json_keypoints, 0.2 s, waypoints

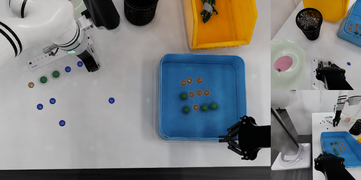R 218 -216 51, 2 67 -74, 100 -3 1, 3. L 413 77 14, 7 -16 -99, -91 -42 0, 27. Camera 149 2 850, 22 -3 -98, -1 -100 3
{"right": {"points": [214.8, -296.2, 140.5, 206.3, -215.5, 51.3, 229.0, -216.1, 51.5]}, "left": {"points": [404.5, 95.8, 132.5, 391.6, 67.1, 14.3, 434.2, 86.8, 14.2]}}

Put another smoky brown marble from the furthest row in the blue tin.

{"right": {"points": [214.9, -296.4, 140.6, 207.8, -215.7, 51.5, 227.8, -216.3, 51.6]}, "left": {"points": [404.5, 95.6, 131.6, 401.5, 71.6, 13.4, 424.2, 82.1, 13.4]}}
